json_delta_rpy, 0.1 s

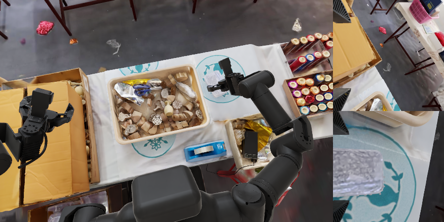R 550 -369 51, 43 13 -90, 28 -96 0, 108. L 443 347 406, 74 6 -67, -29 -87 -40, 107. Camera 142 -19 1119, 26 -4 -96, -16 -99 0

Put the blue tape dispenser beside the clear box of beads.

{"right": {"position": {"x": -1.1, "y": 0.4, "z": -2.0}, "rotation": {"roll": 0.0, "pitch": 0.2, "yaw": 0.0}}, "left": {"grip": 1.00}}
